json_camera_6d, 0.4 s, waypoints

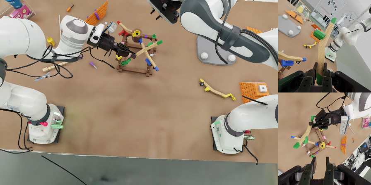R 69 -319 830, -36 7 93, -73 -63 -24, 27. L -28 -184 1014, 90 39 22, 1 47 -88, 17. Camera 1205, 2 -35 -94
{"right": {"position": [0.069, -0.319, 0.830], "rotation": [-0.572, 0.770, -0.282, -0.735, -0.634, -0.241], "gripper": 0.027}, "left": {"position": [-0.028, -0.184, 1.014], "rotation": [0.444, -0.793, -0.417, 0.012, 0.471, -0.882], "gripper": 0.017}}

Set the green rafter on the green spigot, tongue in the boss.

{"right": {"position": [0.069, -0.319, 0.830], "rotation": [-0.568, 0.774, -0.281, -0.742, -0.629, -0.233], "gripper": 0.027}, "left": {"position": [-0.030, -0.241, 0.939], "rotation": [0.240, -0.945, -0.221, 0.098, 0.250, -0.963], "gripper": 0.000}}
